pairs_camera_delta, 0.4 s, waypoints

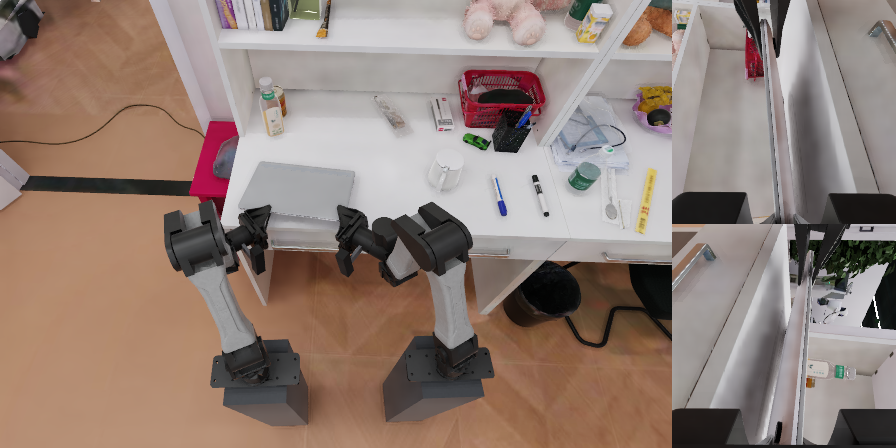R 16 -37 1073, -78 -42 47, -17 -58 -80, 16. L -192 -41 1076, 78 -44 45, -10 62 78, 12. Camera 959, 0 -51 -86

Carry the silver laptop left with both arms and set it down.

R: position x=+2 y=+13 z=+17 rotation rx=-4.4 ry=+0.0 rz=+1.1 grip=-16 | L: position x=+3 y=+8 z=+14 rotation rx=-2.4 ry=+1.2 rz=-0.1 grip=-12
